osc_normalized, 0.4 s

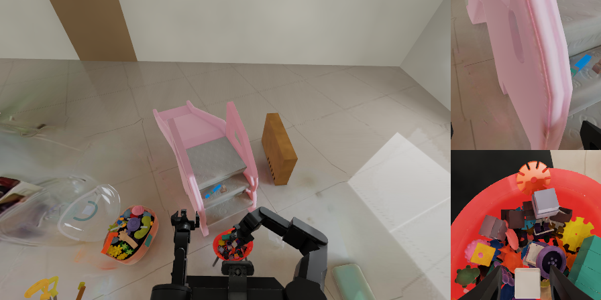R 287 -18 468, -38 49 -79, 80 60 0, 39. L 449 238 467, 93 2 -36, 1 -100 -3, 99. Camera -53 45 1550, 67 -1 -75, 0 -100 1

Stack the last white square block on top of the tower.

[0.001, 0.000, 0.002, 0.000, 0.000, 0.000, 0.80, 0.000, 0.000, 0.000, 0.000, 0.000, 0.000, -0.99]
